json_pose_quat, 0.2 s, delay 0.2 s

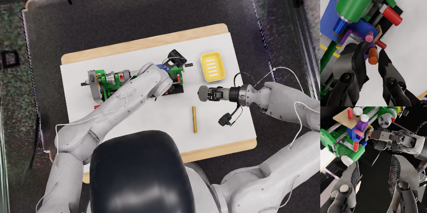R 345 -255 199, 32 85 -42, -21 49 85, 41. L 423 -134 150, 16 -22 -96, -81 -59 0, 12. Camera 155 -49 1361, 14 -3 -99, -20 -98 0
{"right": {"position": [0.345, -0.255, 0.199], "rotation": [0.193, -0.009, 0.841, 0.505], "gripper": 0.041}, "left": {"position": [0.423, -0.134, 0.150], "rotation": [0.061, 0.882, -0.451, 0.121], "gripper": 0.012}}

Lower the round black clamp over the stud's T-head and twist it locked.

{"left": {"position": [0.422, -0.124, 0.150], "rotation": [0.074, 0.808, -0.572, 0.116], "gripper": 0.000}}
